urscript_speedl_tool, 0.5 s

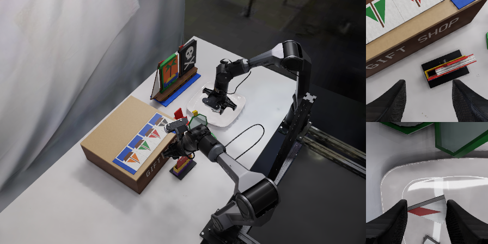R 153 1068 896, -2 100 0, -79 -2 61, 38. L -14 957 611, -25 90 36, 88 6 47, 47. Camera 1158, 0 79 61, 100 0 0

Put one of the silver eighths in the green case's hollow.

speedl(in_tool([0.077, -0.025, -0.005, 0.00, 0.00, -0.71]), a=5) # right
rq_move(190) # right
speedl(in_tool([-0.001, 0.000, -0.002, 0.00, 0.01, 0.00]), a=5) # left
rq_move(136) # left
